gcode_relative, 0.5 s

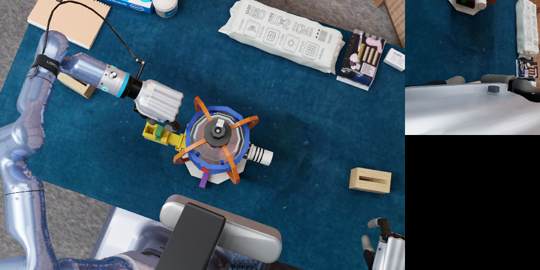R 307 -385 284, 39 52 -76, 88 2 47, 21, tips -23 85 132, -28 125 132, -29 84 76, -47 87 73, -63 88 64. L 381 152 228, -50 -4 -86, 2 -100 4, 23, tips 32 86 132, 37 129 131, 36 85 76, 53 87 71, 71 91 66. Camera 214 -22 1363, 16 6 -99, 35 -94 0

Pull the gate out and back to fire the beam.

T1 G91 G1 X0.0 Y0.0 Z0.0 A0.0 B0.0 C0.0 S26.2
T2 G91 G1 X-7.4 Y-0.9 Z-13.0 A0.0 B0.0 C0.0 S30.6
